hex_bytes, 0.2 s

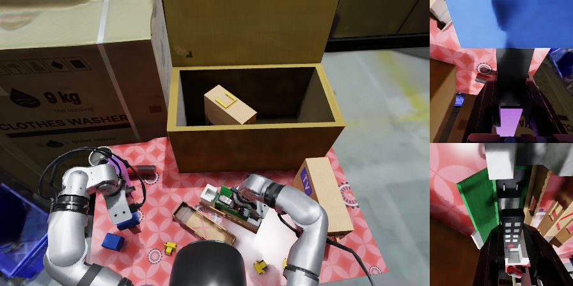R 59 834 312, -24 96 12, -48 0 -88, 23. L -266 708 288, -6 99 15, -93 0 -37, 22. Camera 899, 0 83 55, 100 0 0

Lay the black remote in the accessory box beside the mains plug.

8107FF826800800800FFF800800800800800800FFF
